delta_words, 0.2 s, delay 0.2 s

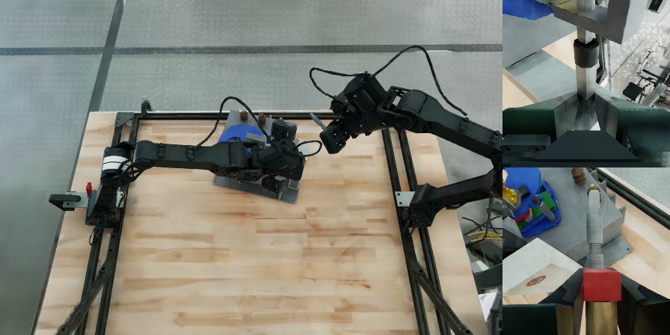R 200 784 481, -52 81 29, 69 19 70, 17. L 100 823 441, 56 61 57, 17 -75 64, 17. Camera 1023, -1 90 43, 100 1 0

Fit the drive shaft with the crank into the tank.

R right 0 tipaway 0 close 17 L left 8 down 1 away 2 tipaway 0 close 17
